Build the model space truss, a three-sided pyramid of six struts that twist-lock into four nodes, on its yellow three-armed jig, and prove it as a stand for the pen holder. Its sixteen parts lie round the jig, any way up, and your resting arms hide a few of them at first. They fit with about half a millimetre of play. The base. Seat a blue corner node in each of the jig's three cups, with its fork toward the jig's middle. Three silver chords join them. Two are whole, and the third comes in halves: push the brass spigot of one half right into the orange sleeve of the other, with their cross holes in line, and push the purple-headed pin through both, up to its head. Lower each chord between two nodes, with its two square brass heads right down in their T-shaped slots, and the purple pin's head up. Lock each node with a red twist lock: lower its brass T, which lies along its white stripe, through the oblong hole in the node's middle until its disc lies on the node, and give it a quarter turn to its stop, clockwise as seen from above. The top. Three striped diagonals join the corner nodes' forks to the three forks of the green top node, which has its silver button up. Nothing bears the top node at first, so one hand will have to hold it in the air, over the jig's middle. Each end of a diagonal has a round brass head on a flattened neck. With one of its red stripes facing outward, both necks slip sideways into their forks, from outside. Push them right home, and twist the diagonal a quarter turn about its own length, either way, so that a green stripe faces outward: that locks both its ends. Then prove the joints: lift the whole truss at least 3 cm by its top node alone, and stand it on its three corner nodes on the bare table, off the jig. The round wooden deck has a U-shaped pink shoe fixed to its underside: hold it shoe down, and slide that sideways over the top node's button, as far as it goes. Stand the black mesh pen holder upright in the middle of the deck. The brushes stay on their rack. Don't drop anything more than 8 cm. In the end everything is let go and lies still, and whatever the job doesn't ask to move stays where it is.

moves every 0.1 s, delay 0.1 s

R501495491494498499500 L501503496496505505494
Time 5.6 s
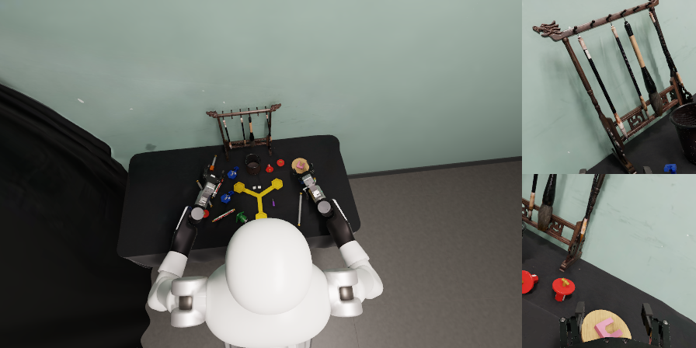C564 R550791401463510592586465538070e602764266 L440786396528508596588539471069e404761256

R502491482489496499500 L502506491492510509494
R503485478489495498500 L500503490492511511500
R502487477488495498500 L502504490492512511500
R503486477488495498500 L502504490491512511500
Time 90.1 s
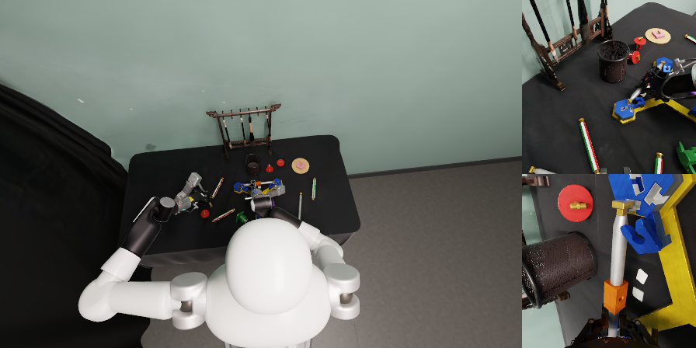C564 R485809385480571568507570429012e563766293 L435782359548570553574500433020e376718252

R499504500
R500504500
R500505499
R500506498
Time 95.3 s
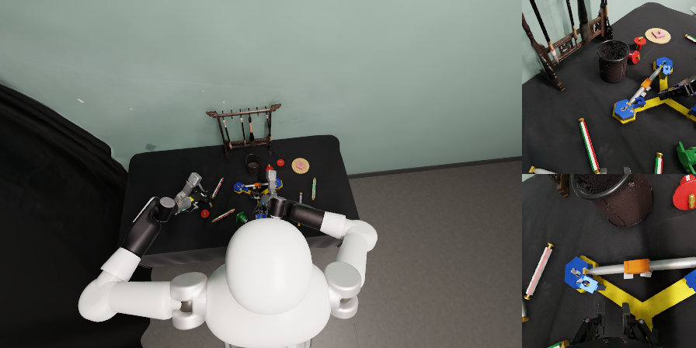C564 R488805369457573554589544511020e591747304 L434782359548570553574500433020e376718252

R502496498505484491500
R502496498505484491500e504491504
R501497498506484490500e503491504
R501497498505484491500
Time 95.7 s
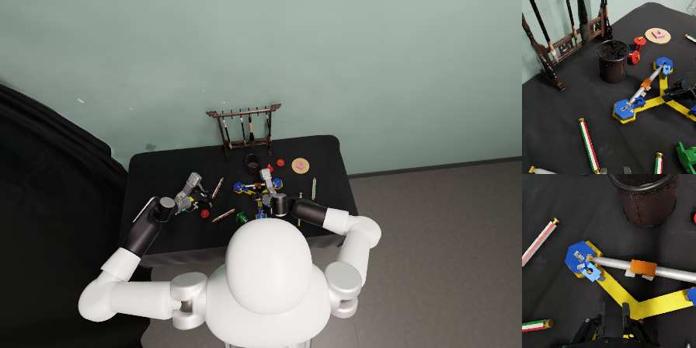C564 R489805367455575549589530535020e592742307 L434782359548570553574500433020e376718252

R502497498505483491500
R504497500506484490500
R504498499506484490500
R504498499505484491500
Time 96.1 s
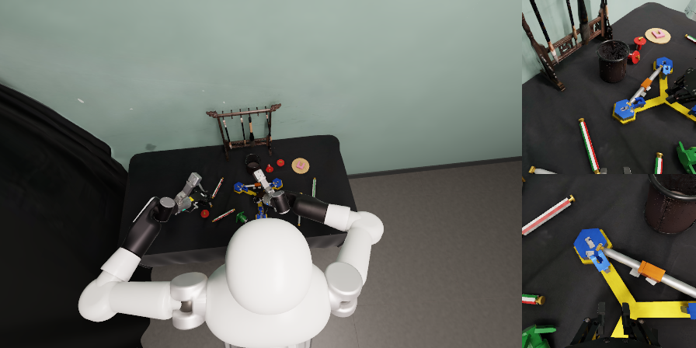C564 R490805365454578542578513561020e593736310 L434782359548570553574500433020e376718252

R506498499505484491500
R506498500505484490500
R506498499505484490500
R504497499506484491500
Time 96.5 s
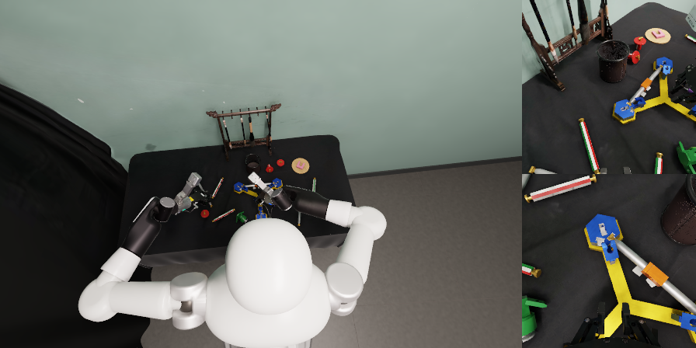C564 R492805364456582537562498579020e593730312 L434782359548570553574500433020e376718252

R505498498506484491500
R505498498505483491500
R505498497505483491500
R506498499505483491500e499486505
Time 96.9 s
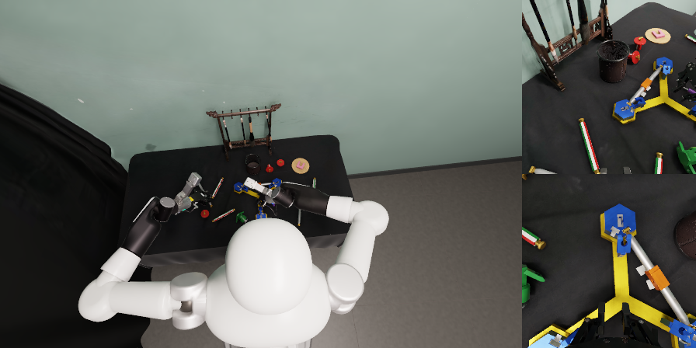C564 R495805363458585532539485591020e593723315 L434782359548570553574500433020e376718252

R506498498505483491500e498486504
R506498498505484492500
R506498498505483492500
R505498498505483491500
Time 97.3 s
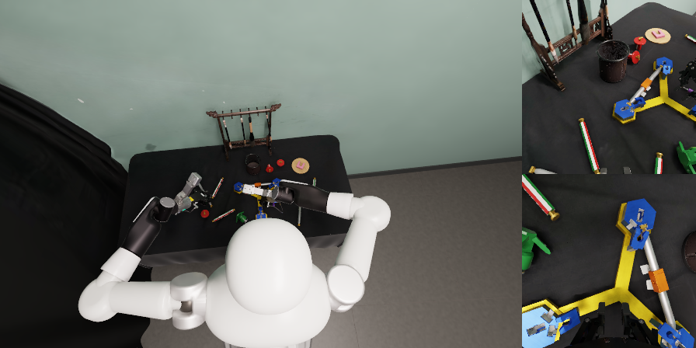C564 R498805361461588528513476596020e591717317 L434782359548570553574500433020e376718252

R505498498506483491500
R505498498506483491500
R506498496505483491500
R505498496505482491500
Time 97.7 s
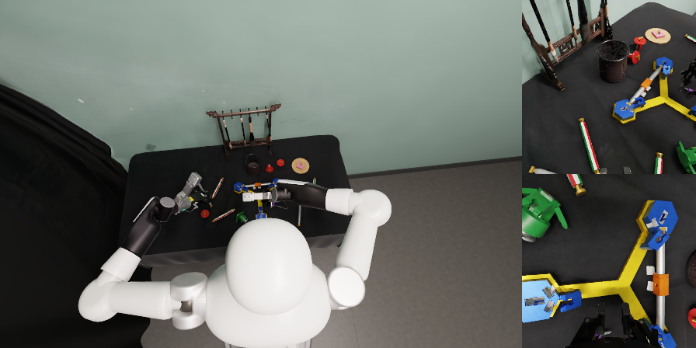C564 R500805360465590526489469594020e589710318 L434782359548570553574500433020e376718252

R506498497505483491500
R505498497505483491500
R505498497505483491500
R506499497505483491500
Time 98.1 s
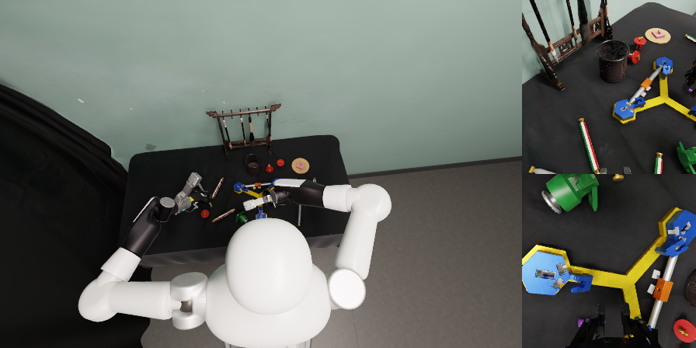C564 R503805359471593524459465584020e585702320 L434782359548570553574500433020e376718252

R506499496505482491500
R506499496505482491500
R506499496505483491500e495491501
R506499496505483491500e496493500
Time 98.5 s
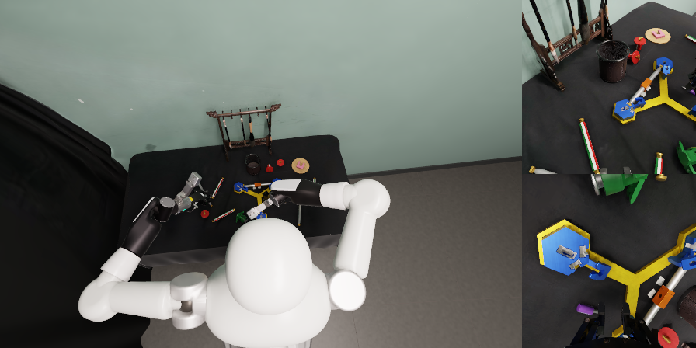C564 R506805358477594525437466570020e582697320 L434782359548570553574500433020e376718252

R505499495504483492500
R505499496505483491500
R506499496505483491500
R506499495504482491500e498496500
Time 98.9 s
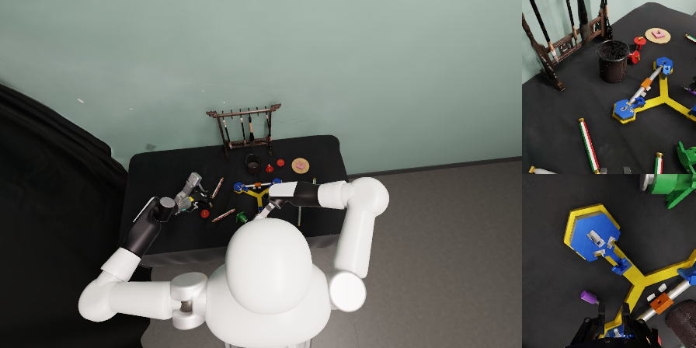C564 R508805357482595526418470550020e580693320 L434782359548570553574500433020e376718252

R507499497505483491500e501499500
R505500495504484492500
R505500494504483491500
R506499496505483491500
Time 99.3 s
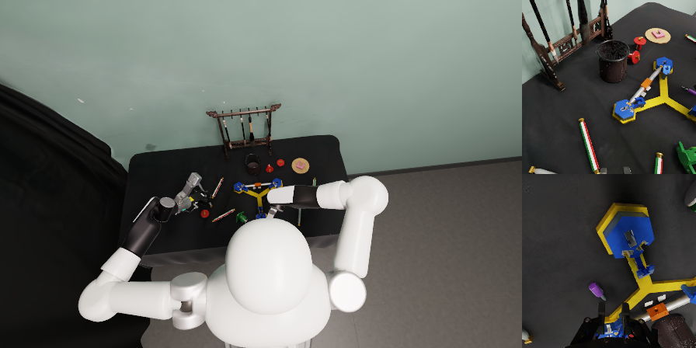C564 R511805355488595530405480522020e578691320 L434782359548570553574500433020e376718252

R506499496505483491500e502502500
R507500496505483491500e506506500
R505501493503484492500
R505501493503483491500
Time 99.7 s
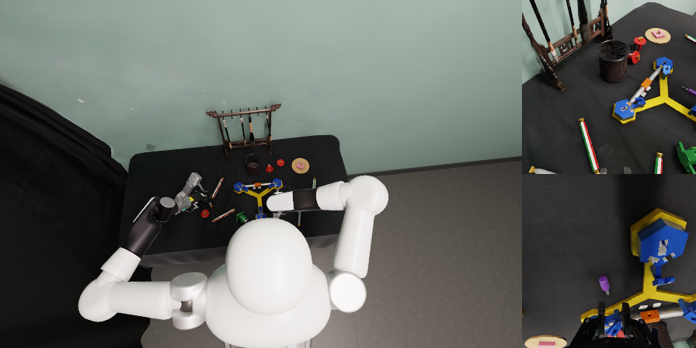C564 R514805354492594534400493497020e578691320 L434782359548570553574500433020e376718252

R506499496505482491500e502501500
R504499497503490495500e506505500
R500501496
hold
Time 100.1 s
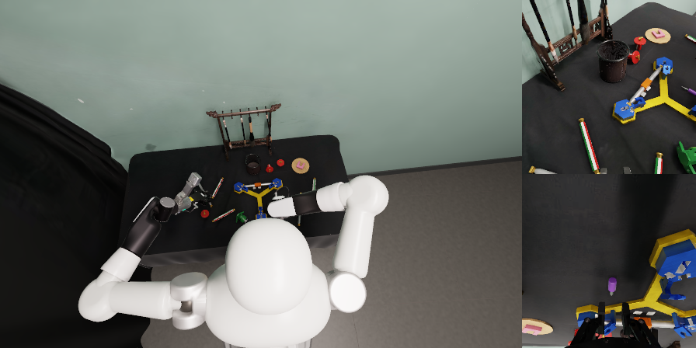C564 R515804354493593537401499485020e578691320 L434782359548570553574500433020e376718252

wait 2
R499510503500500500508
R499518506500500500508
R500519507500500499505e503524504
R500516505e507525502
